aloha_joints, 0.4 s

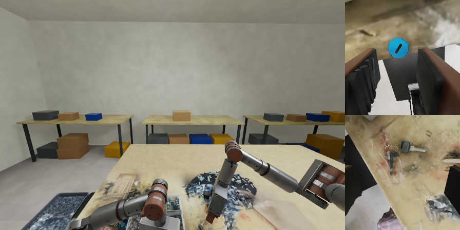R joints -21 60 38 -96 78 103 8, 538 -175 117, 1 24 -97, 88 -45 -11, 72. L joints -134 -101 155 -94 -43 117 -84, 455 41 24, -4 1 -100, -19 -98 0, 30. Torso joints 515. Base. Camera 126 -2 634, 98 0 -21, 0 -100 1
[-2.343, -1.769, 2.712, -1.647, -0.755, 2.034, -1.473, 0.42, -0.374, 1.052, 0.668, -1.684, 1.364, 1.798, 0.143, 1.00, 0.515, 0.000, 0.000, 0.000]

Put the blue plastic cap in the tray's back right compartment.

[-2.318, -1.783, 2.693, -1.645, -0.718, 2.052, -1.451, 0.42, -0.374, 1.052, 0.668, -1.684, 1.364, 1.798, 0.143, 1.00, 0.515, 0.000, 0.000, 0.000]
